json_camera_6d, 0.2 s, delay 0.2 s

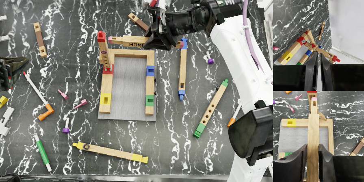R 27 -139 662, -88 11 47, 6 -94 34, 20. L -293 -78 606, 12 -56 82, 17 -80 -58, 0. Camera 803, 2 -34 -94
{"right": {"position": [0.027, -0.139, 0.662], "rotation": [-0.475, -0.329, -0.816, 0.060, -0.937, 0.343], "gripper": 0.020}, "left": {"position": [-0.293, -0.078, 0.606], "rotation": [-0.978, -0.207, 0.005, 0.166, -0.800, -0.576], "gripper": 0.000}}

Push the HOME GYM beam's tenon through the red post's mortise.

{"right": {"position": [0.026, -0.139, 0.666], "rotation": [-0.478, -0.335, -0.812, 0.060, -0.935, 0.351], "gripper": 0.008}, "left": {"position": [-0.293, -0.078, 0.605], "rotation": [-0.978, -0.209, 0.004, 0.168, -0.799, -0.577], "gripper": 0.000}}
